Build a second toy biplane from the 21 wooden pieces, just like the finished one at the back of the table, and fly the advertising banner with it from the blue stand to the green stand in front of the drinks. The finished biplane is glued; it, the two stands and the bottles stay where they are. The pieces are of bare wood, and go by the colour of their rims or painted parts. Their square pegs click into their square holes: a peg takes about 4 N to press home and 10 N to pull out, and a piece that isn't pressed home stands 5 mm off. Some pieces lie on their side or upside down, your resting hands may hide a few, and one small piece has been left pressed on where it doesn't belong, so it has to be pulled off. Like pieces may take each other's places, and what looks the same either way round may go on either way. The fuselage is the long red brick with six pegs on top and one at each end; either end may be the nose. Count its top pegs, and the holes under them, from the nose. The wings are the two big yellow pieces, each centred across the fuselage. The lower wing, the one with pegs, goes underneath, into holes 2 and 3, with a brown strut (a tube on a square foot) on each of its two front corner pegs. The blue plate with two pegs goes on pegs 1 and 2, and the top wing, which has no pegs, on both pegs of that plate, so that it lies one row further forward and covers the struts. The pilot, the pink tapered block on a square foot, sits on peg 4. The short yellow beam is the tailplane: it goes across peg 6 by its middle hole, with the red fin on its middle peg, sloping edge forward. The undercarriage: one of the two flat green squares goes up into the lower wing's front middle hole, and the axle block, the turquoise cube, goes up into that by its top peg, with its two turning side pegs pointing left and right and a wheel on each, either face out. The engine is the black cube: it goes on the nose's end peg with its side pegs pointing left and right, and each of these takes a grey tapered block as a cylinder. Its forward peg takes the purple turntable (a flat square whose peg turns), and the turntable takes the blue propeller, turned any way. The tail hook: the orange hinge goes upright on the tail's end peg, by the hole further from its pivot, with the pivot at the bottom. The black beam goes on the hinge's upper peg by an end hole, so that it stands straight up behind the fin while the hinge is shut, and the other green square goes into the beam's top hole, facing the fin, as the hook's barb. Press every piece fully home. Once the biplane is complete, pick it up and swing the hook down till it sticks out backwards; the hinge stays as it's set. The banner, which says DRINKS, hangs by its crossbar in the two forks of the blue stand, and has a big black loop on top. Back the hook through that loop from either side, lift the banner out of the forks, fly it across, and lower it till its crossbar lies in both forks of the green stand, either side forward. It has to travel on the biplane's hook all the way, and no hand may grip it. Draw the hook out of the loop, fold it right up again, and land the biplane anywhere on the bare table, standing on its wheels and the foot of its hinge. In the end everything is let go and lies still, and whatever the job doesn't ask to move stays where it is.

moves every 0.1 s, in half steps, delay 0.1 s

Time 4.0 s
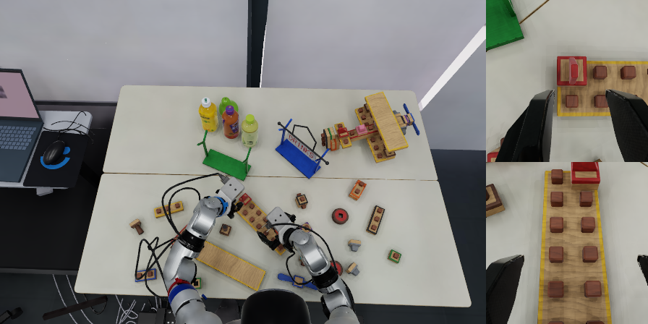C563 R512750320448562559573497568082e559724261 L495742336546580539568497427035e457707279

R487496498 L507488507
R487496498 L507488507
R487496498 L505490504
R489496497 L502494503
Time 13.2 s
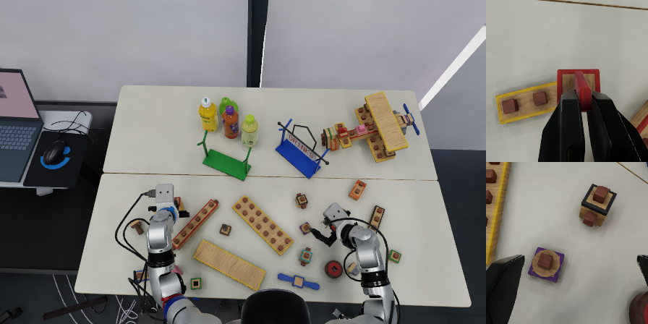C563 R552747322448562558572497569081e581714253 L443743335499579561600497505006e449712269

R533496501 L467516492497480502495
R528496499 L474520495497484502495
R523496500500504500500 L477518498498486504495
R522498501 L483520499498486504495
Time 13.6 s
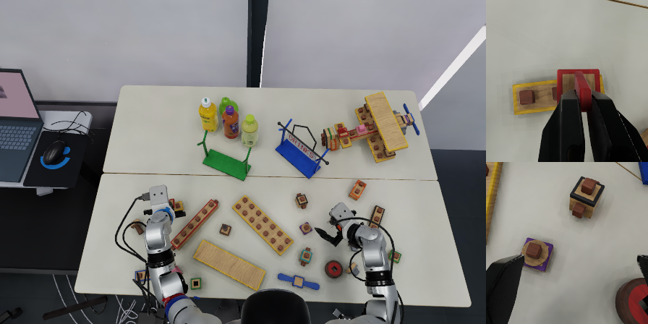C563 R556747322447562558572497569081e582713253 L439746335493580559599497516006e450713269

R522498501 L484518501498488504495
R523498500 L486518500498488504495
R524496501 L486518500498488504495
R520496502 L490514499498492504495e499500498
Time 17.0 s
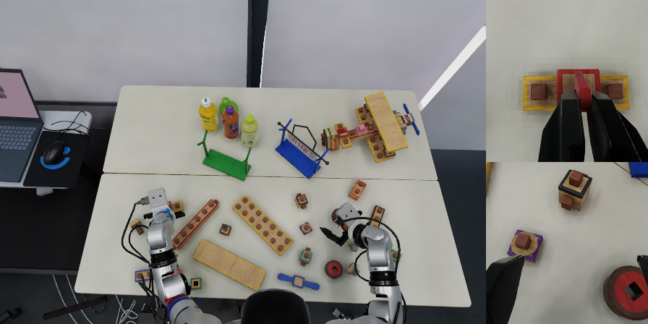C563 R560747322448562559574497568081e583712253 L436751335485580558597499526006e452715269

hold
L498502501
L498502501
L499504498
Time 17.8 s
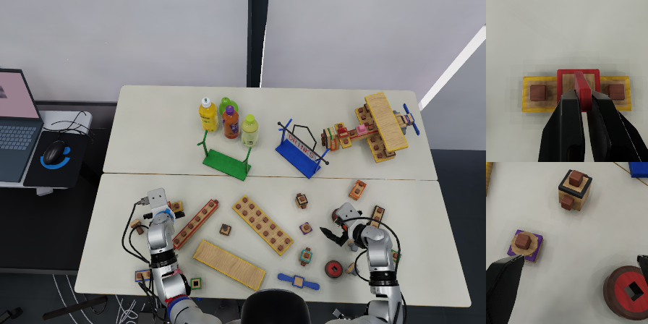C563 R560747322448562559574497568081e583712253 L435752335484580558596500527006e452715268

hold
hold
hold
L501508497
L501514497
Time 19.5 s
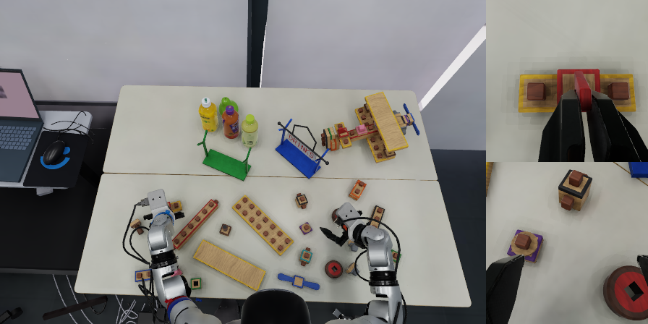C563 R560747322448562559574497568081e583712253 L434754335484579559596500527006e452716268

L508522486489502497495
L508522486492500498495
L505522485492500498495
L506522487492500498495
L509522485491502496495
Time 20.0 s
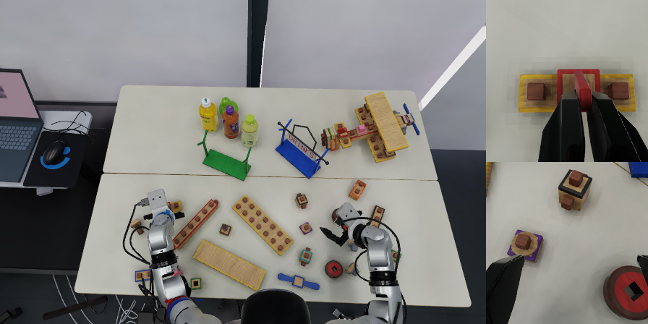C563 R560747322448562559574497568081e583712253 L434754335484579559596500527006e452716268

L507522484491500496495
L504514491494500499495
L501502497499500498495
L500488493
L500472488498498501495
L492454472504488502495
L486442462512480504495
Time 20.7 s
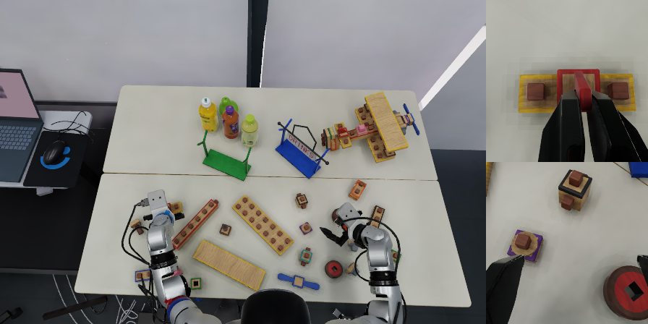C563 R560747322448562559574497568081e583712253 L435752333484580557596500527006e452717267

L481450446514470503495
L471458438514464503495
L465472432511460503495
L462482427508460502495
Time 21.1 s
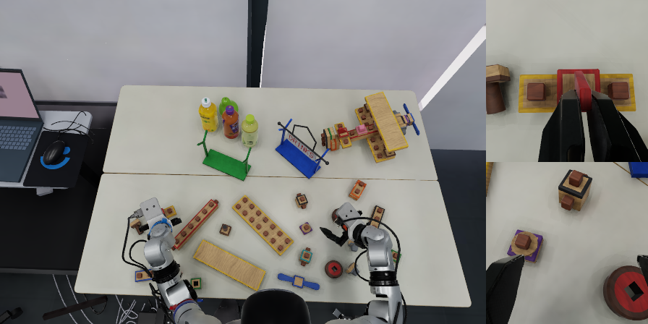C563 R560747322448562559574497568081e583712253 L431745325472576559590499543006e456722264

L466494429503460498495
L471500438501462497495
L487502463501476497495
L488508470498478497495
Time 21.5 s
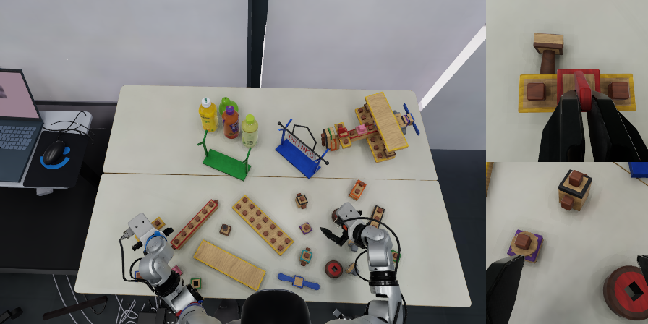C563 R560747322448562559574497568081e583712253 L425744314459575552577498564006e460725261

L489512471495480496495
L491516470495478496495
L498508485498488497495
L500510493499492498495
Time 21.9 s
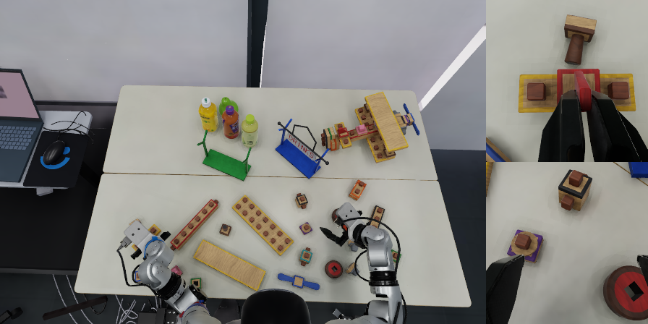C563 R560747322448562559574497568081e583712253 L423746309454577544568498574006e462726261

L498510497497494499495e491504485
L501516497496492498495e487504480
L506516501498496497495
L507516503498496497495
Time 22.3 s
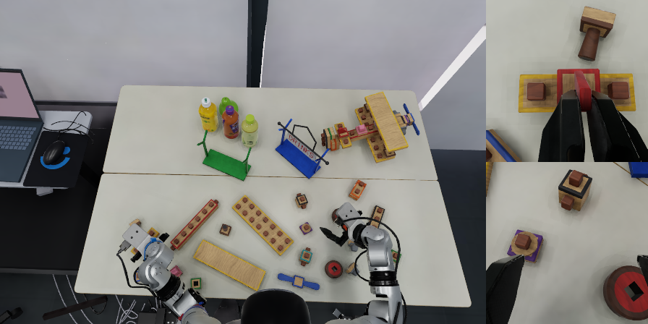C563 R560747322448562559574497568081e583712253 L422749307452578540563499578006e461727259

L501514497496494498495
L502512496
L502506496
L502504499e492500491
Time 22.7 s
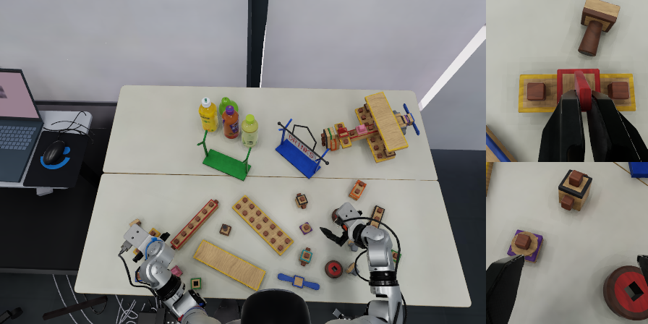C563 R560747322448562559574497568081e583712253 L422750307453579538560498580006e461727258

Le492500491
L507502503
L508500505
L504500502
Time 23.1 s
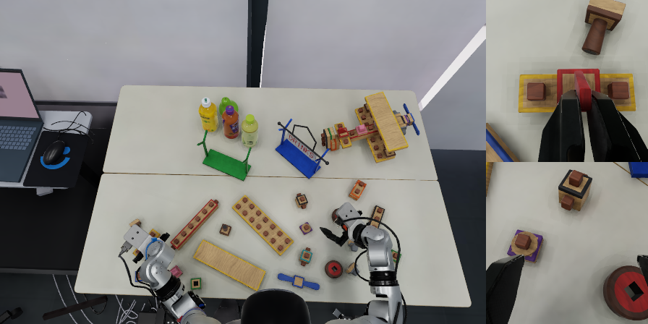C563 R560747322448562559574497568081e583712253 L422751306452580536559499580006e461727257

L504500502
hold
hold
hold
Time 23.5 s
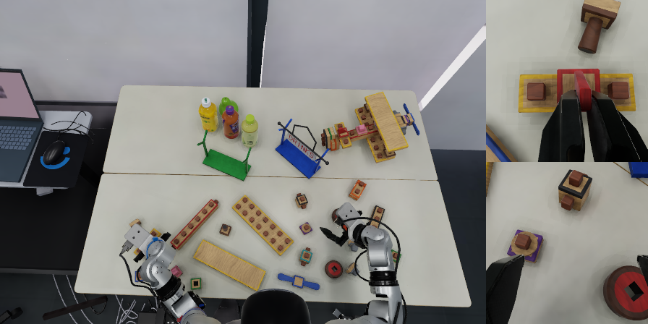C563 R560747322448562559574497568081e583712253 L422751307452580537560499580006e461727257

hold
L499504498
L499510498
L499514498502500499495
L499514498
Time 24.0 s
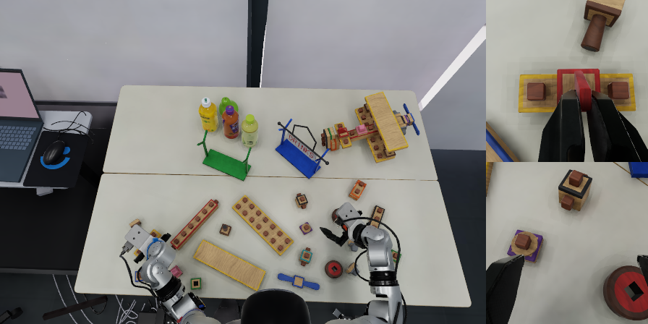C563 R560747322448562559574497568081e583712253 L422752306452580537560499580006e460728256

L499512498
L500512500e491500485
L500508500e490500487
L502506503
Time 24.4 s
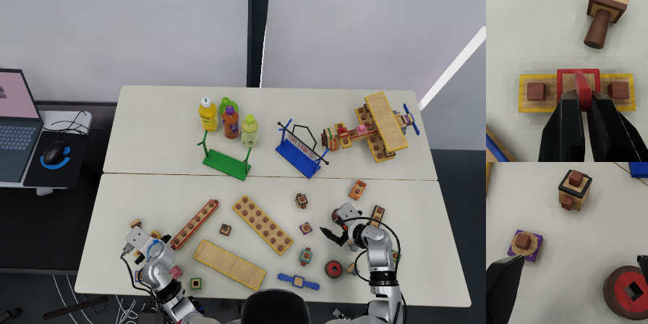C563 R560747322448562559574497568081e583712253 L422754306452580537560499580006e460728254

L502502503
hold
hold
hold
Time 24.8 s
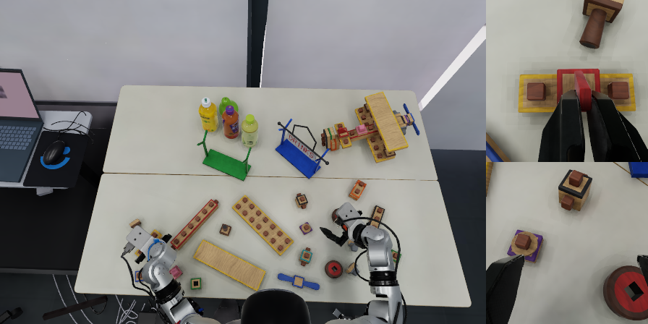C563 R560747322448562559574497568081e583712253 L422754307452579538560499580006e459728254

L500502500500500500519
L500502500500500500519
L499502498500500500514
hold
hold
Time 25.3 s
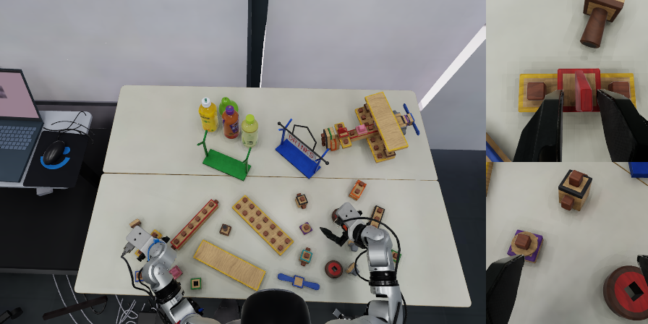C563 R560747322448562559574497568081e583712253 L422754306452580537560499580023e459728254

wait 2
L503490498
L509482495
L516466495504502500500
L523456495506504499500
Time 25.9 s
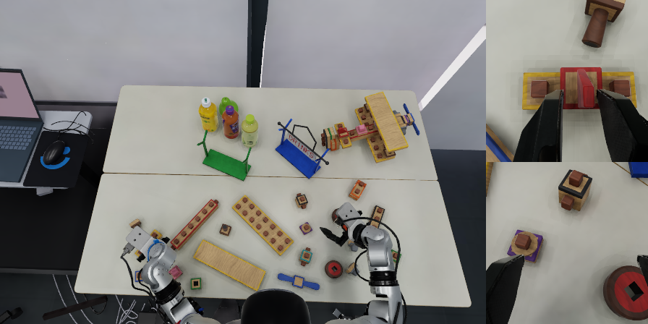C563 R560747322448562559574497568081e583712253 L422753306452580537560499580023e459728254

L532452499513512494500
L539456502519522493500
L507454496514512508521e477498474
L474448488508498524521e460494466
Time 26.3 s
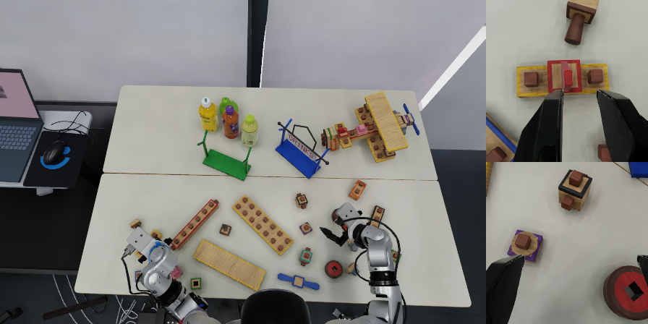C563 R560747322448562559574497568081e583712253 L427745305456578546565492576027e462728256

L493460497511500517512
L538480512520514497500
L529490505515510493500
L504488495508500497500e481496474
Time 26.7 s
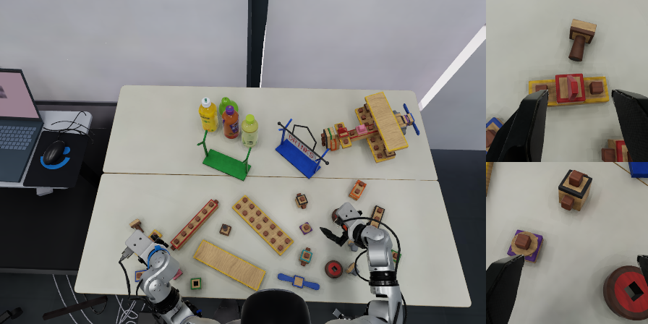C563 R560747322448562559574497568081e583712253 L427740304452571551567492574043e458728251

L494492490506492494500e479494473
L501498490509492488500
L523494507522494482500
L533484519533494484500
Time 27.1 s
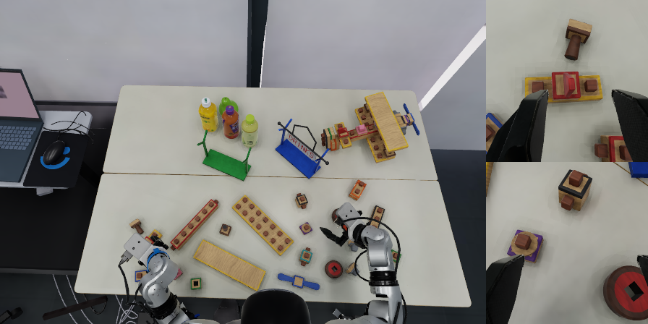C563 R560747322448562559574497568081e583712253 L427738304453571553565487575043e456728247

L532454548533504489500
L523426571528512492500
L505456539518500491500
L496510490508482483500e509508488
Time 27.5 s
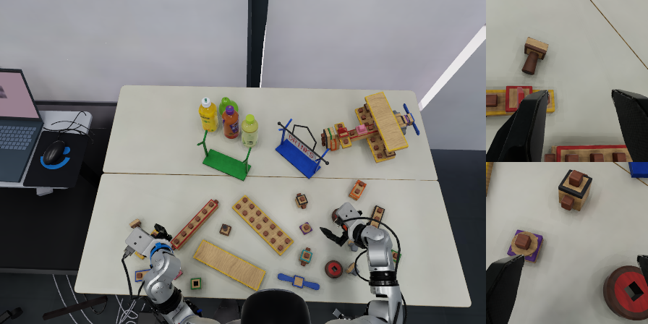C563 R560747322448562559574497568081e583712253 L432729313459562567565467569043e459728252

L484534463504464483500e526520470
L475522464506458487500
L477508479505458485500
L473500484500456486500
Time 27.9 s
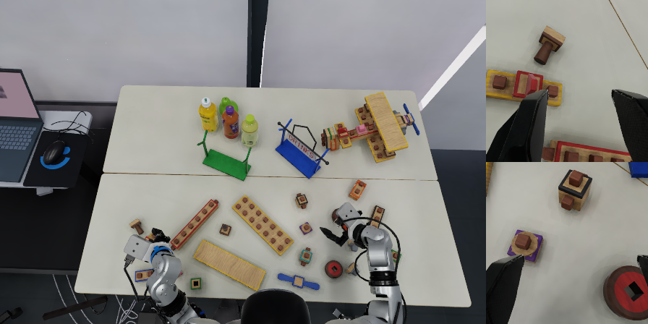C563 R560747322448562559574497568081e583712253 L430733309455564562550461577043e461730250

L473496486498454485500
L474502485496456482500
L473506479492458479500
L470512471486460478500
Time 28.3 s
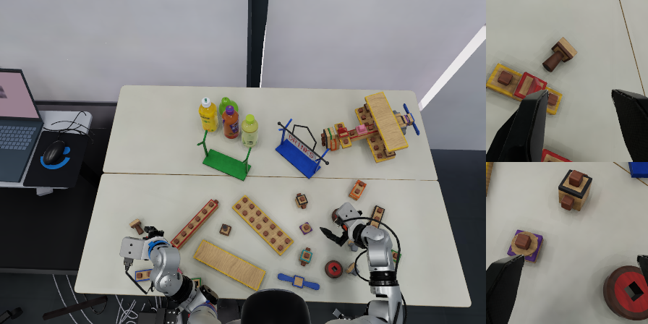C563 R560747322448562559574497568081e583712253 L427731309447567552525453585043e469728261

L476518468483464473500e527442578
L483516476484468470500e515438566
L487516480484472467500
L487514480484474467500
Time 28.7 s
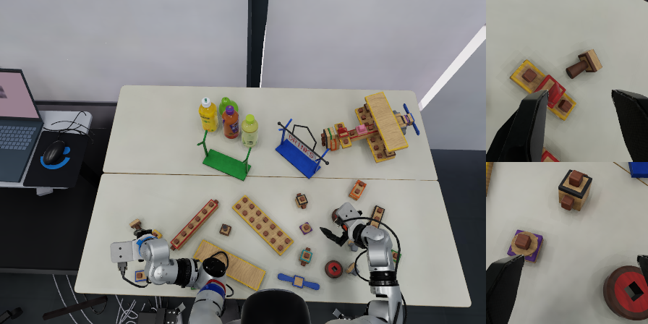C563 R560747322448562559574497568081e583712253 L421731304449579534493457590043e475717278

L493512485487480463500
L497514488487484461500
L501516490489490460500
L505516492493494458500
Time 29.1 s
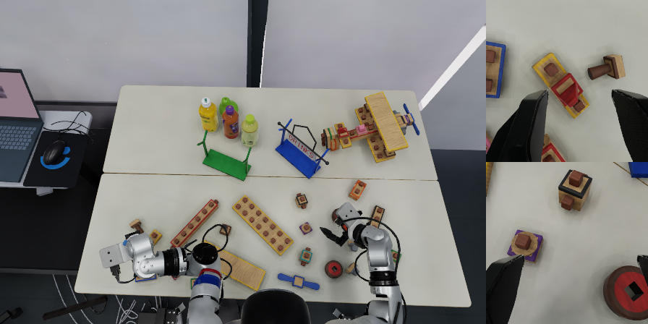C563 R560747322448562559574497568081e583712253 L419734301463590522471466589043e471706285

L505514492503498458500
L505516492511500460500
L505516492515500463500
L505514492516502462500
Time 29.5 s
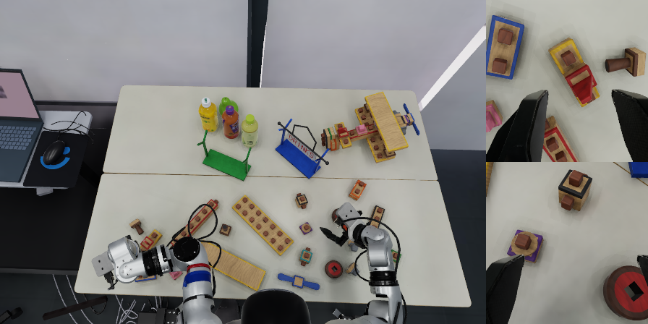C563 R560747322448562559574497568081e583712253 L419736298484596523458472586043e464697287

L504512495516502462500
L503512493519502462500
L504514495519502462500
L502512496519504462500
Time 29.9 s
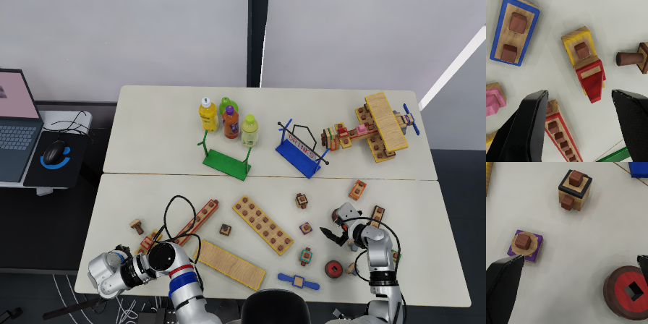C563 R560747322448562559574497568081e583712253 L419738295505594534446474580043e454691283

L504508502511506477500
L507492519510498482500
L509480534513490483500e493466493
L502478527510492489500e493468493
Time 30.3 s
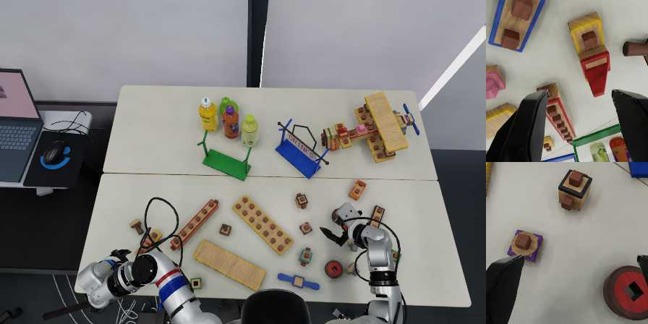C563 R560747322448562559574497568081e583712253 L420739296522587545438477575043e446688277

L497490511
L498498504497504502500
L496496505499504503500
L496494505500504504500
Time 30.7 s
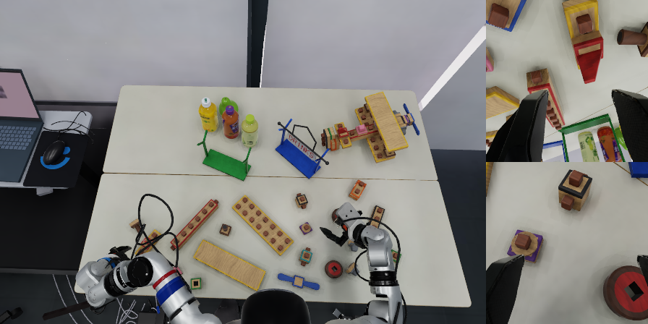C563 R560747322448562559574497568081e583712253 L421737298525584548434479572043e445684277

L493494504500504504500
L495496503499504506500
L497496502
hold
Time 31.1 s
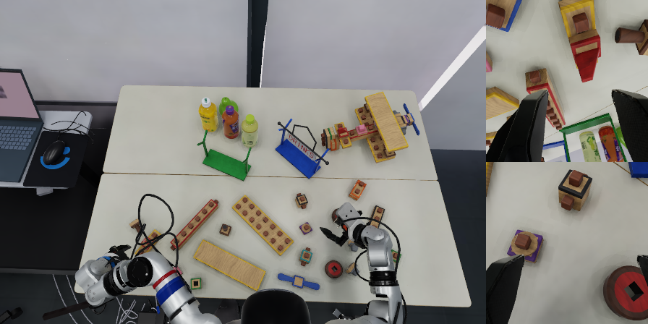C563 R560747322448562559574497568081e583712253 L421737298525584547435478573043e445684277

hold
hold
hold
L504476533507486496500
L509454565513472490500
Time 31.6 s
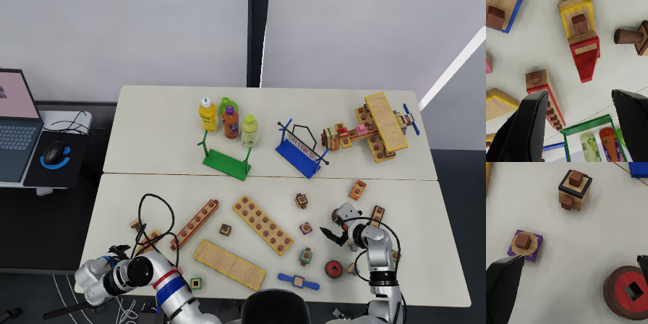C563 R560747322448562559574497568081e583712253 L420737298524585547436478573043e445684277

L513478544504474491500
L511518503490482492500
L513540480483504496500e497508499
L515542479483518499500e490508492
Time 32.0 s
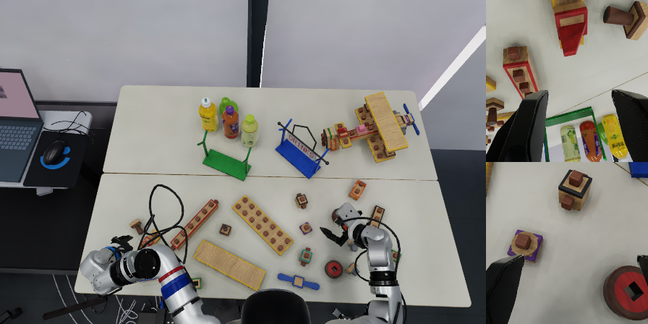C563 R560747322448562559574497568081e583712253 L422734305522583551427480565043e449681280

L515516498484536501500
L512490523490544504500
L505470539495546503500
L507464542495546503500
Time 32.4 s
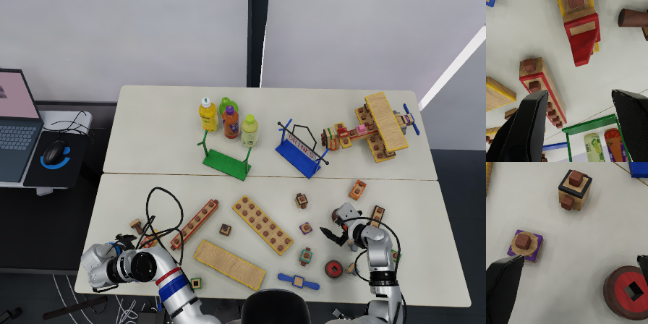C563 R560747322448562559574497568081e583712253 L424736305529587540440484578043e448681279

L505474535491534501500
L505486523486522500500
L506494517490496492500
L512494519500478486500
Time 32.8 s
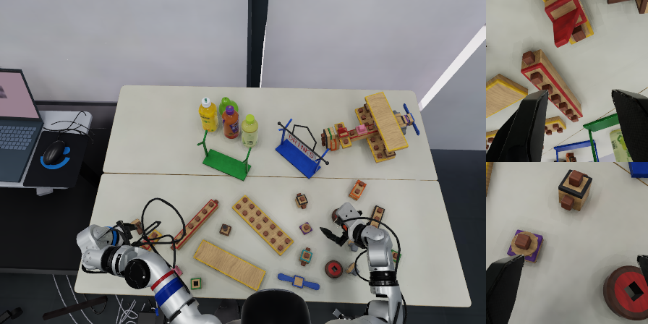C563 R560747322448562559574497568081e583712253 L424732309534589530455488588043e445682276

L512502519504464483500
L510508520504458483500
L504516514499456487500
L503520508497454488500
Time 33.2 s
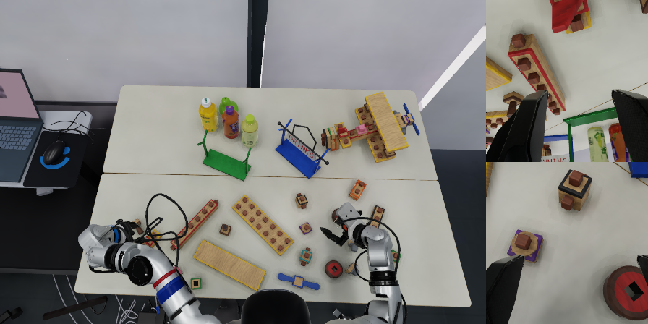C563 R560747322448562559574497568081e583712253 L426733312535587535438494578043e447681278

L497532495491460496500
L490536487488464500500
L488534484489472505500
L488530484491482505500
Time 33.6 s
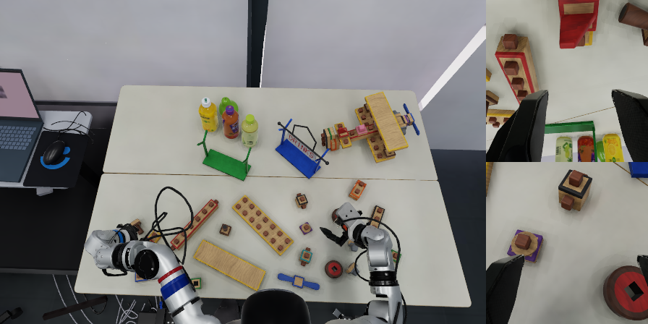C563 R560747322448562559574497568081e583712253 L424738312529588538422499562043e450682281

L492524486493492507500
L491520489494498506500
L495516491494500506500
L496516493493500504500
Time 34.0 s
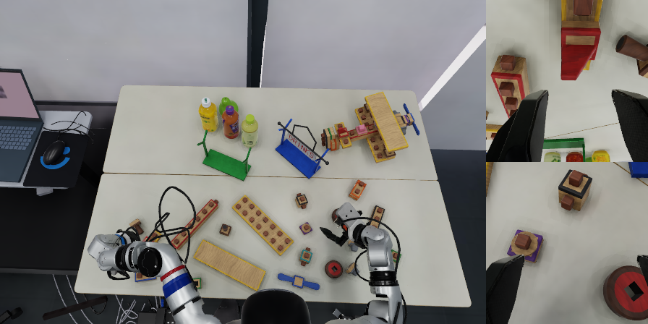C563 R560747322448562559574497568081e583712253 L422743309523591535418499557043e451683282

L496514493496500505500
L495516491493500504500
L496512493
L500508496
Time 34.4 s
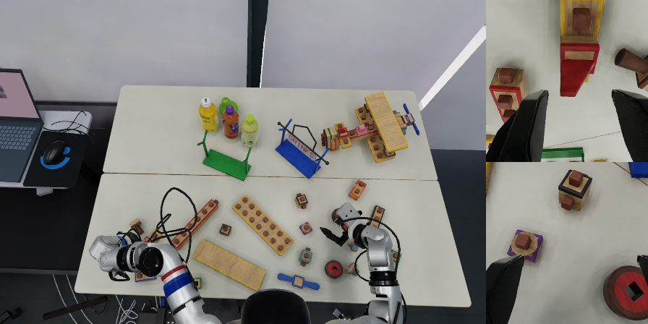C563 R560747322448562559574497568081e583712253 L421745308521592533418498557043e451685282

hold
hold
hold
L502518503
L504532507
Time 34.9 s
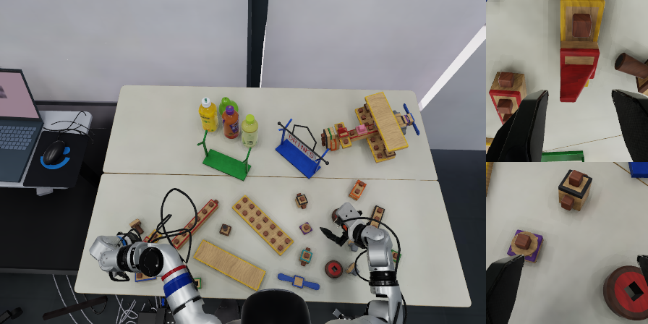C563 R560747322448562559574497568081e583712253 L421746307520593532418498557043e451686282

L507538512
L508532516
L507526515
L505514511
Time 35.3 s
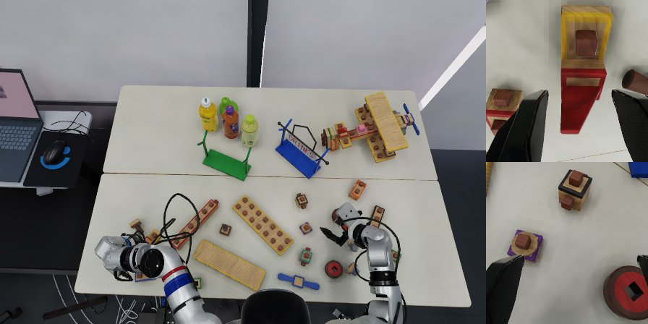C563 R560747322448562559574497568081e583712253 L421752308520593530418499558043e451690281

L505512511
L504512510e507522500
L505516509e507526500
L504512510
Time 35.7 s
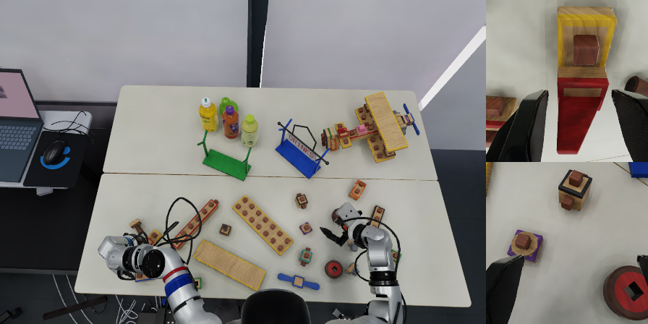C563 R560747322448562559574497568081e583712253 L422755309519593531418498558043e451693281

L501510509
L503508505
L502504503503500501473
L502502503502498499473
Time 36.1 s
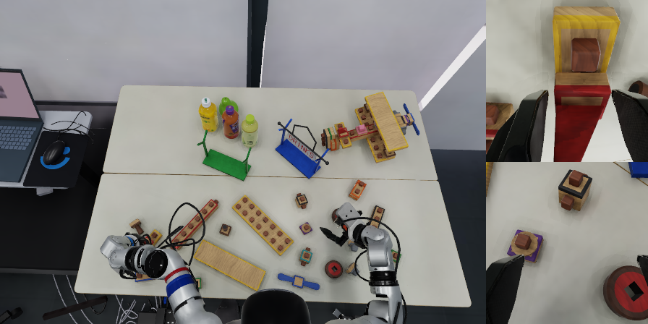C563 R560747322448562559574497568081e583712253 L422757310519593531418498558038e451695280

L501500502503498498484
L502500503502498499486
L501500502502498499486
L500500500502498499486
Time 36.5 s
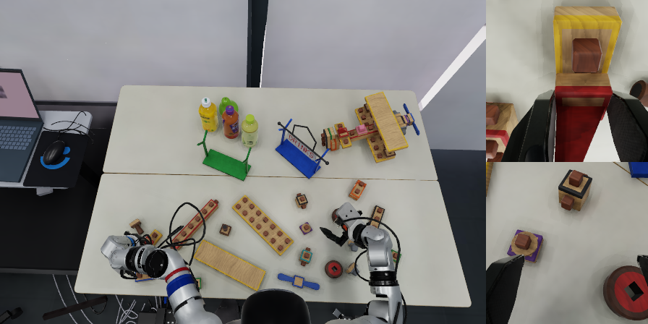C563 R560747322448562559574497568081e583712253 L422757310520593531418498558031e451695280

hold
hold
hold
hold
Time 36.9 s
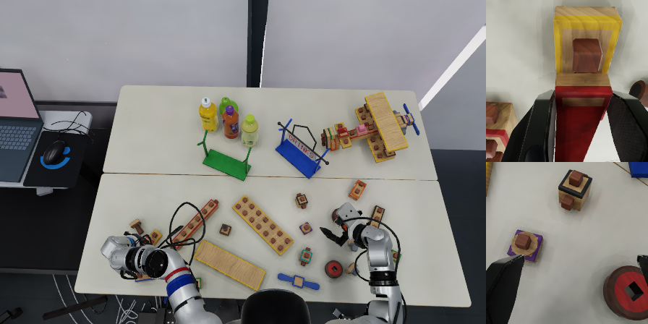C563 R560747322448562559574497568081e583712253 L422757310520593532418498557031e452695281

L498482501
L497462499
L497444502498490501490
L496440498496478500490
L506448501494466501490
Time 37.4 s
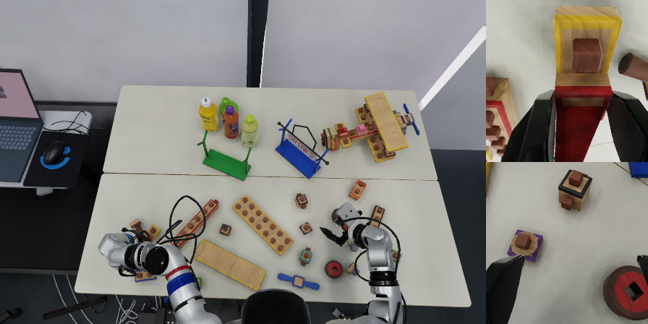C563 R560747322448562559574497568081e583712253 L422752312519591536417496556031e452692282

L515458505493460500490
L521464508493456500490
L522466510494454501490
L528470515495454503490
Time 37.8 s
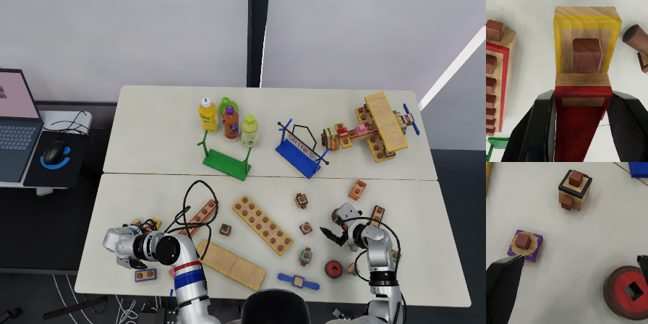C563 R560747322448562559574497568081e583712253 L426743315513592537406499534031e461683287

L531472521497452502490
L535474523497452502490
L539476525497452502490
L546478528497452502490
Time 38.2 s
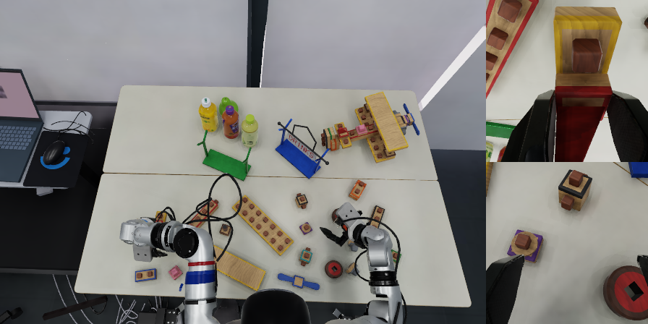C563 R560747322448562559574497568081e583712253 L433738320503593538400499509031e472677289

L548480529498452501490
L555482532500452500490
L556484534500454500490
L562486535500454500490
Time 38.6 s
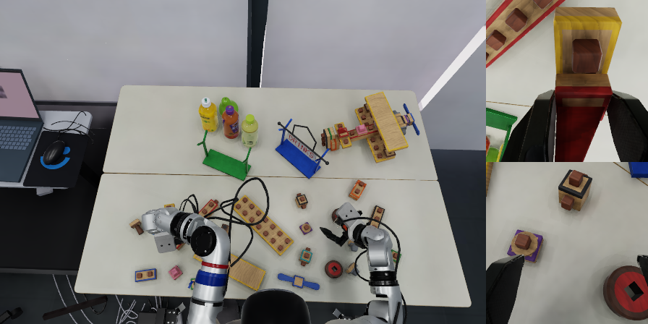C563 R560747322448562559574497568081e583712253 L441736324492593535402499481031e482674289

L563488537500456500490
L568492538500456500490e533508496
L569494540502456499490e527510498
L566496539502456499490
